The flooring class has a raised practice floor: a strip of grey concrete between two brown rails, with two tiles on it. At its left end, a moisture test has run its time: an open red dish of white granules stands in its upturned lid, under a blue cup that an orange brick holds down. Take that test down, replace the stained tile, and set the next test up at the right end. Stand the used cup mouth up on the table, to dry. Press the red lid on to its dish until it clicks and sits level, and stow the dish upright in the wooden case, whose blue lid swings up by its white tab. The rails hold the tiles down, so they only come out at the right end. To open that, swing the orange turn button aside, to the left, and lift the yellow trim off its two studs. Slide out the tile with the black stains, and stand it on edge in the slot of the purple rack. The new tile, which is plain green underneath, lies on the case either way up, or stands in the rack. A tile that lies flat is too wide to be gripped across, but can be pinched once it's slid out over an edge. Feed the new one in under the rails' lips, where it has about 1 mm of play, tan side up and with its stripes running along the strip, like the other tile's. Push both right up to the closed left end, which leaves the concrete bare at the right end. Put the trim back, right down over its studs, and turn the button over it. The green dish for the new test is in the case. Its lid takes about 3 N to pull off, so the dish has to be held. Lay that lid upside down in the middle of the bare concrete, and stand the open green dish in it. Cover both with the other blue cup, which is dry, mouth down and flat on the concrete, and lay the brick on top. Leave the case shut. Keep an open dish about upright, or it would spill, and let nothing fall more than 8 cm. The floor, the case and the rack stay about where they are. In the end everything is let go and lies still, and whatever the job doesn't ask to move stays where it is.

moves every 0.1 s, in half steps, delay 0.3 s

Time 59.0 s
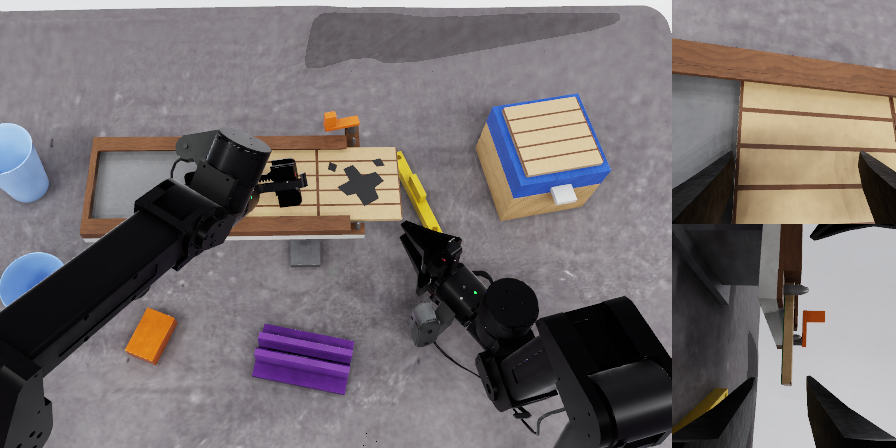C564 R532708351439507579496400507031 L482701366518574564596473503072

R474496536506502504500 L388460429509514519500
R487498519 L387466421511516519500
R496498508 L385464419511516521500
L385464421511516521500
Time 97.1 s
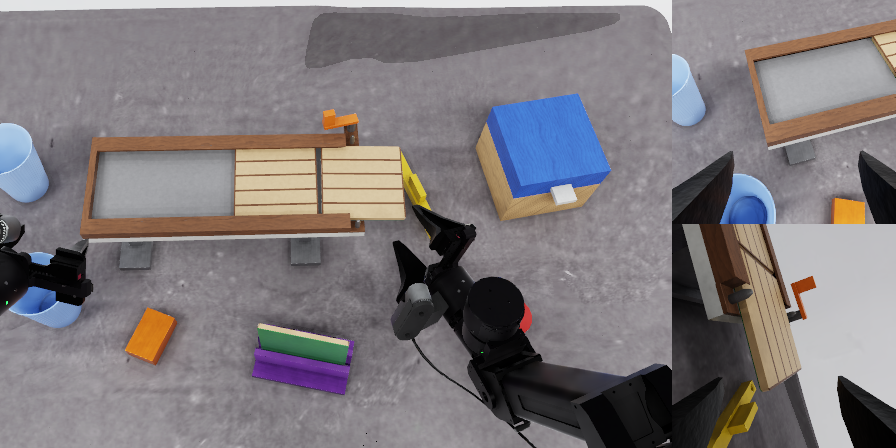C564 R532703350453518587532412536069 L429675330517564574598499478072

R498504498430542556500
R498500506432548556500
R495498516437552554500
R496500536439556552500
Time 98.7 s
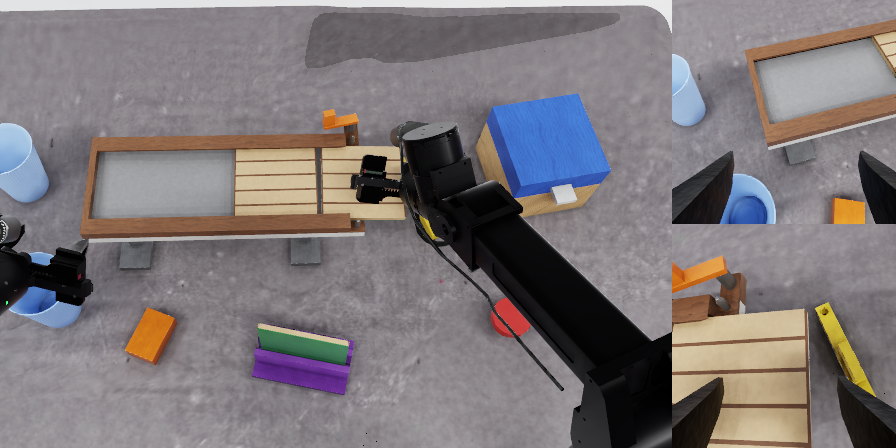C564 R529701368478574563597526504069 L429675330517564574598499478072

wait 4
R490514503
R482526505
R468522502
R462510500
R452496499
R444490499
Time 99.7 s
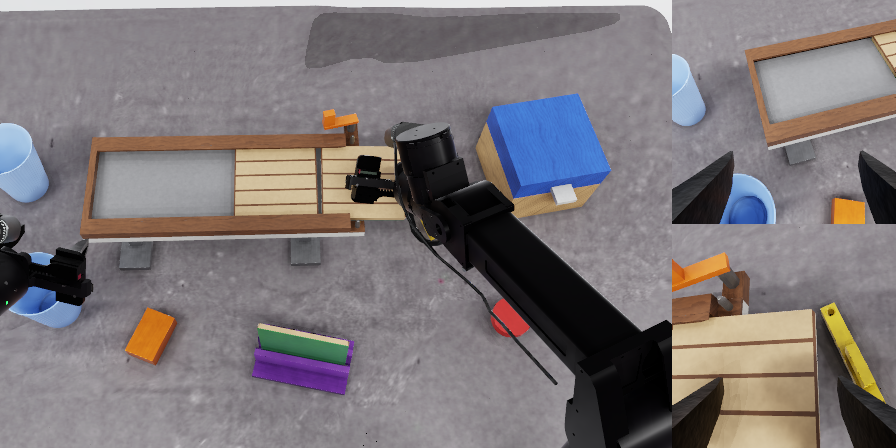C564 R526704369477575563597526504069 L429675330517564574598499478072

R438494496
R436496494500500504500
R436502494
R432504494
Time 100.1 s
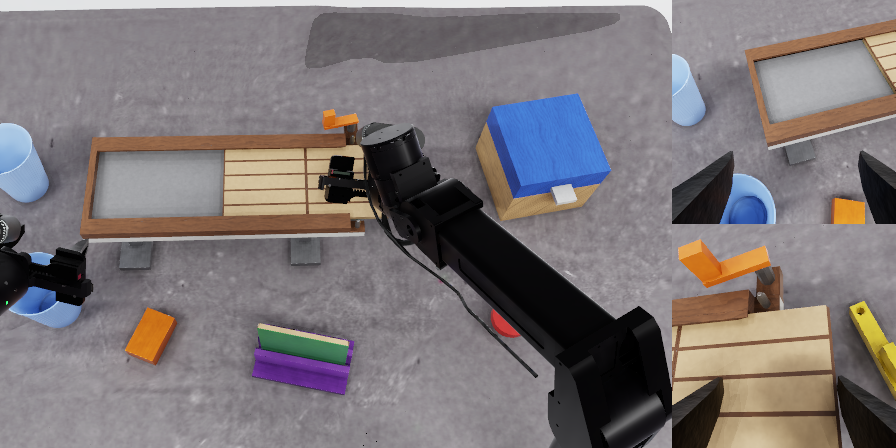C564 R517703369478574563597525504069 L429675330517564574598499478072

R424506491
R420504491
R418504491
R418504491
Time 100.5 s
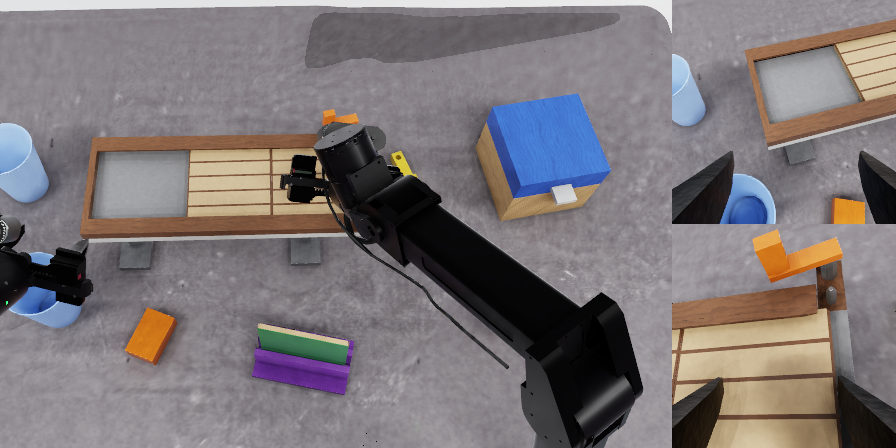C564 R507703369477574564596526505069 L429675330517564574598499478072

R420504493
R420504491
R430504492
R440506490
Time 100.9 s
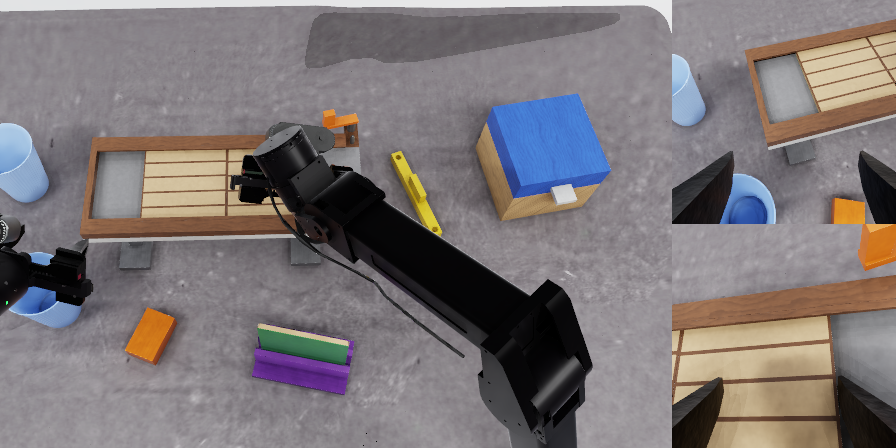C564 R489703368477573564596526505069 L429675330517564574598499478072

R458506493
R470506494
R482506495
R484506495
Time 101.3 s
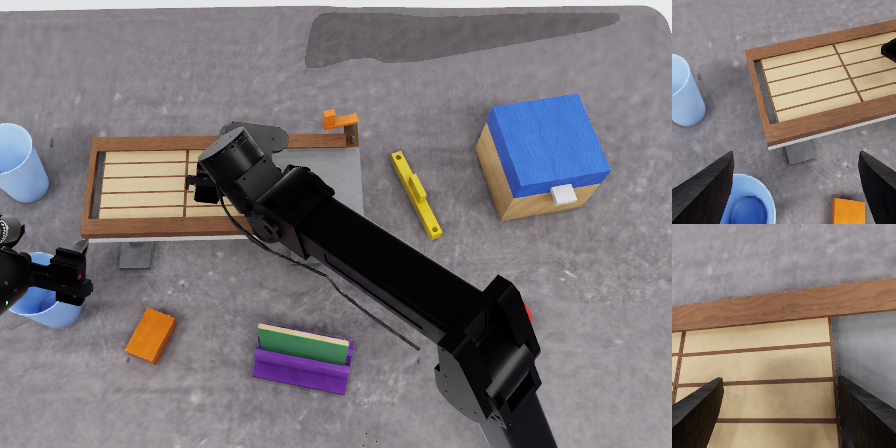C564 R476703368476573564596527505069 L429675330517564574598499478072

R488502493
R494498494
R506490494
R518482495
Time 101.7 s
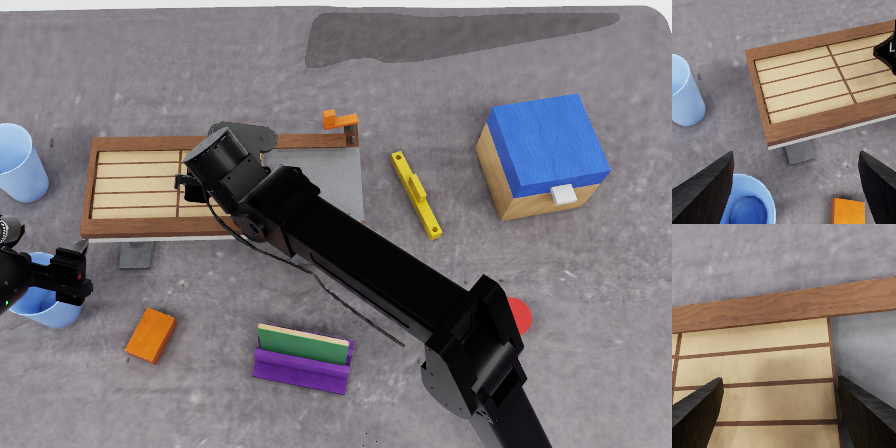C564 R474703368479574564597525503069 L429675330517564574598499478072

R516484499
R508494500
R500504496
R500506496
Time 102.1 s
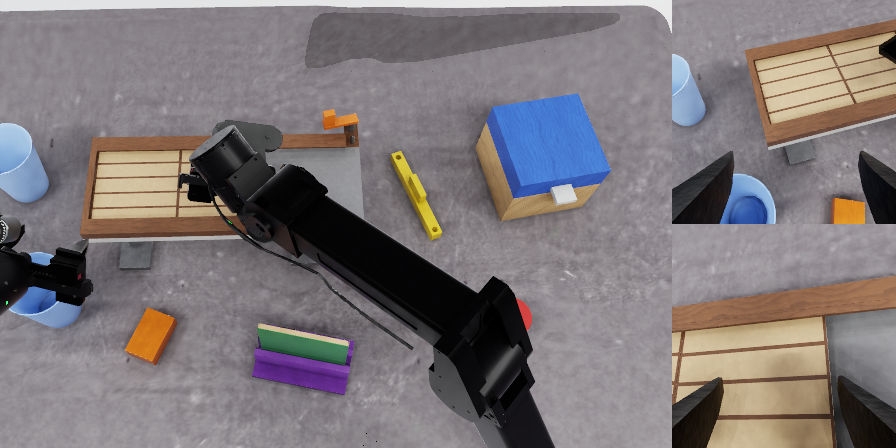C564 R476701368477574564596527503069 L429675330517564574598499478072

R498504496
R498504496
hold
hold
hold
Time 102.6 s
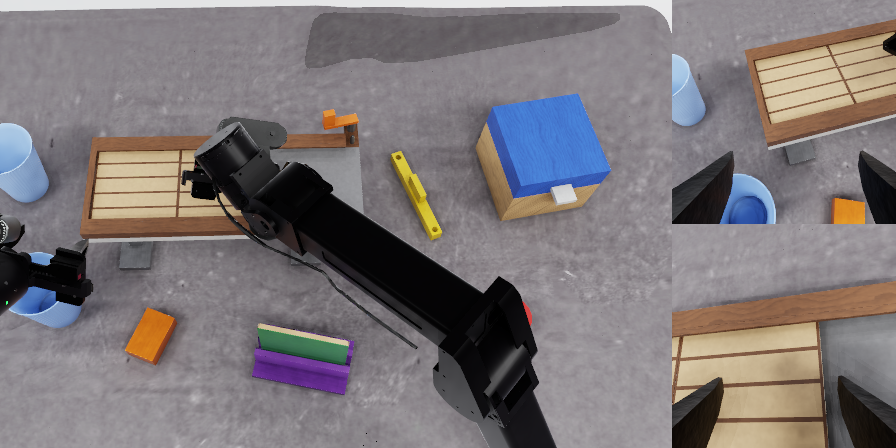C564 R477701368477574564596527503069 L429675330517564574598499478072

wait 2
R516482501
R528464502500498498500
R574464504502490492500
R614478507503484488500
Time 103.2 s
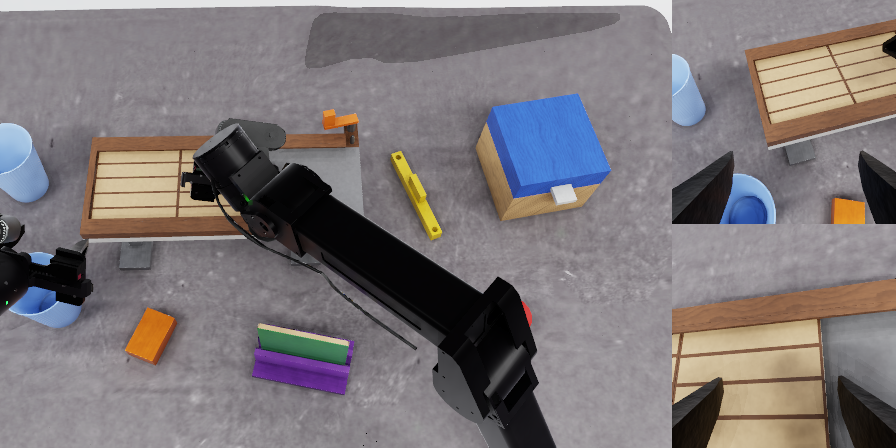C564 R476701367477574563596526504069 L429675330517564574598499478072

R640492512503480484500
R639494514505478482500
R638506510507474482500
R638516508507472482500
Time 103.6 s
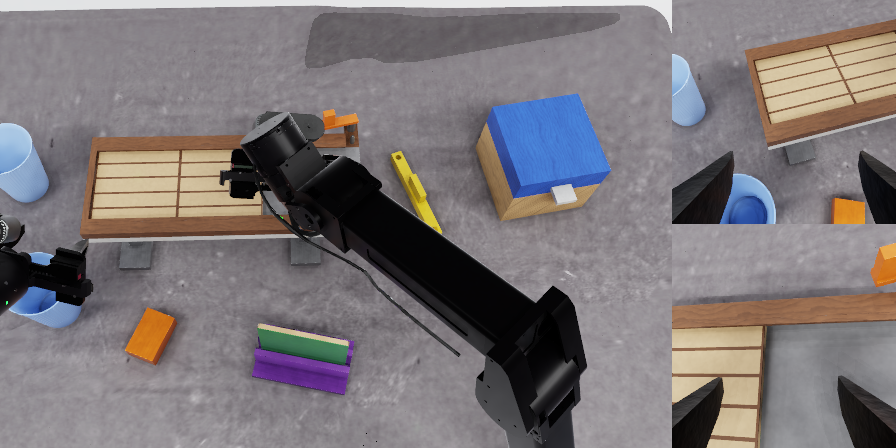C564 R493696367477575562597521510069 L429675330517564574598499478072

R630538510507474484500
R622556509507474484500
R598570508505478486500
R580570509507480490500
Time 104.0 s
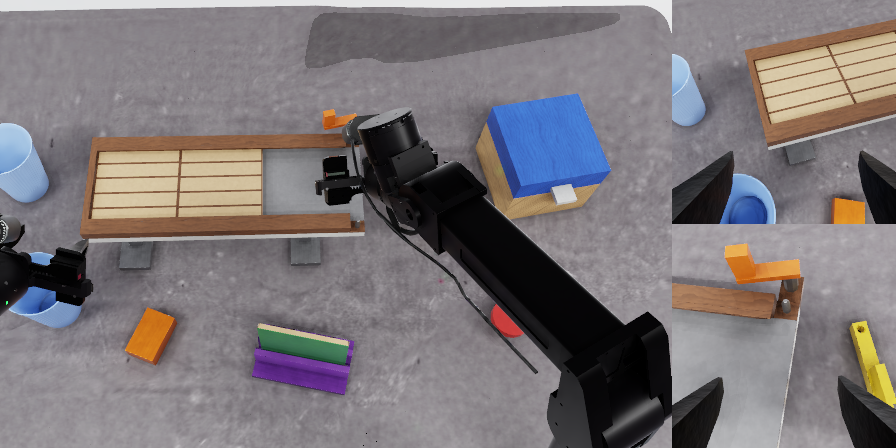C564 R521699369477577560597510523069 L429675330517564574598499478072

R550550509506484494500
R534534508506488498500
R512512507504494500500
R502502506
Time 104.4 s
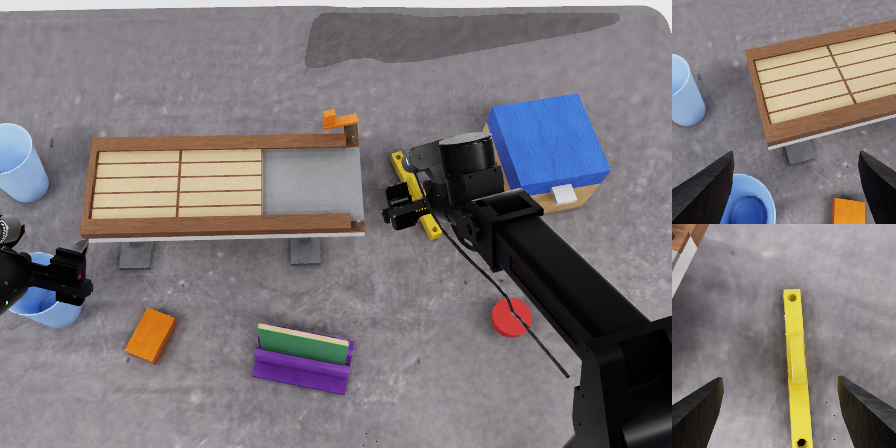C564 R541713369478578558594502534069 L429675330517564574598499478072

R496498504
R496496504
R498496504
R498496504
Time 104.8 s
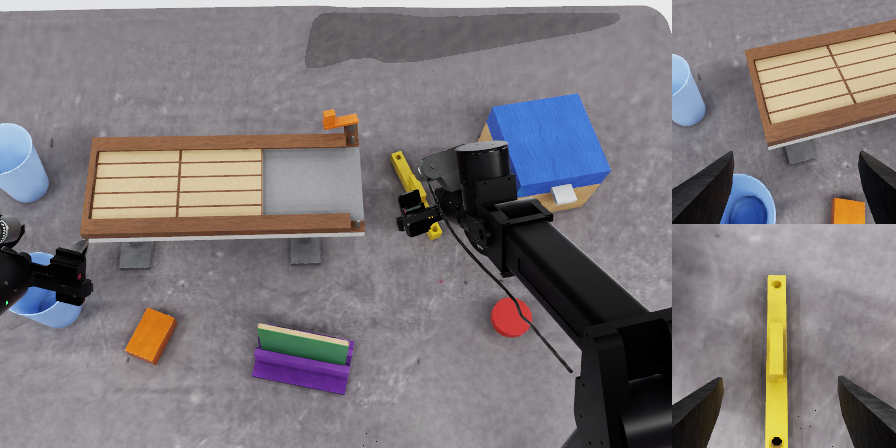C564 R544717369477578558593500537069 L429675330517564574598499478072

R498496502
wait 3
R495512512502500500467
R489526521502500500467
R484542529500500500479
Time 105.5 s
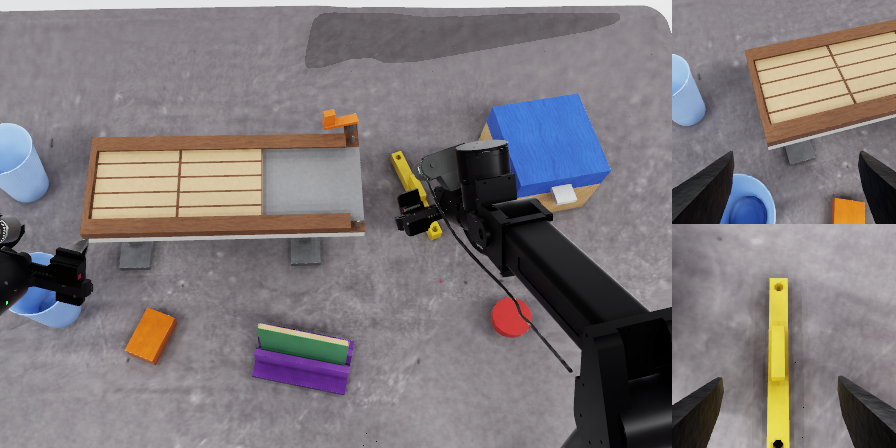C564 R544716370476577559593500538069 L429675330517564574598499478072

R484546535500500500495
R488538531
R490528525
R493512514
